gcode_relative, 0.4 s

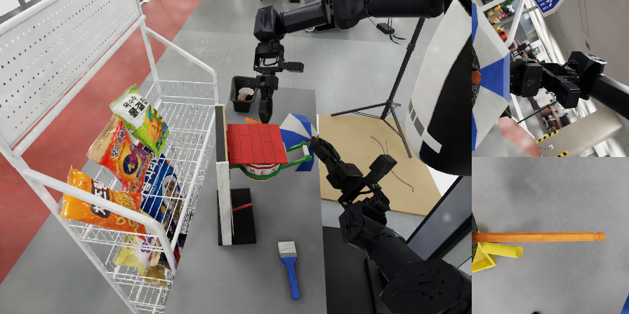R 441 -265 83, -2 64 -77, 40 71 58, 8. L 282 -93 164, 51 -85 12, -74 -50 -46, 15. Camera 433 588 763, 9 -69 -71, -99 -13 -1

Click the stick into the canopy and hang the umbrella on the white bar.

T1 G91 G1 X-4.7 Y20.4 Z22.4 A12.9 B0.7 C-8.1 S0.0
T2 G91 G1 X-17.1 Y-5.5 Z21.7 A-4.4 B-14.0 C-4.9 S0.0
